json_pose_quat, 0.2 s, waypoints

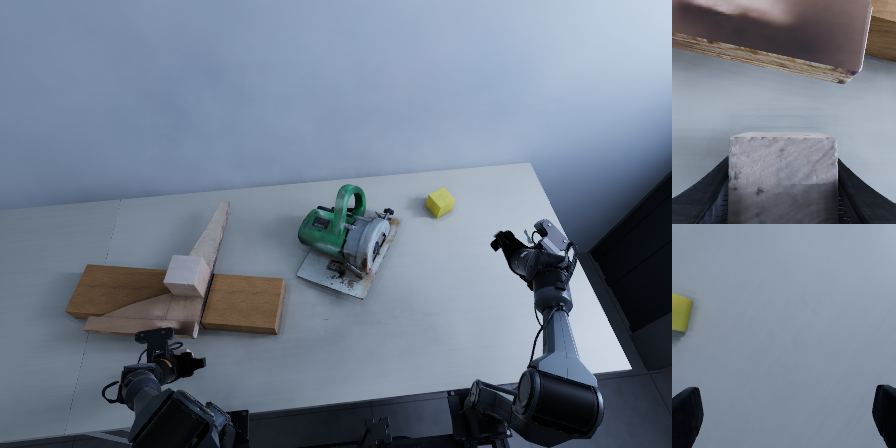R 298 -424 197, 52 -19 -83, -75 -57 -34, 98. L 170 402 60, 41 0 -91, 5 -100 2, 49. Camera -125 32 1053, 55 -4 -83, -9 -100 -2
{"right": {"position": [0.298, -0.424, 0.197], "rotation": [0.045, -0.839, 0.462, -0.284], "gripper": 0.098}, "left": {"position": [0.170, 0.402, 0.060], "rotation": [0.005, 0.977, 0.028, 0.211], "gripper": 0.049}}

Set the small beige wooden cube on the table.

{"right": {"position": [0.299, -0.424, 0.197], "rotation": [0.045, -0.839, 0.461, -0.285], "gripper": 0.100}, "left": {"position": [0.169, 0.405, 0.045], "rotation": [0.001, 0.977, 0.030, 0.210], "gripper": 0.005}}
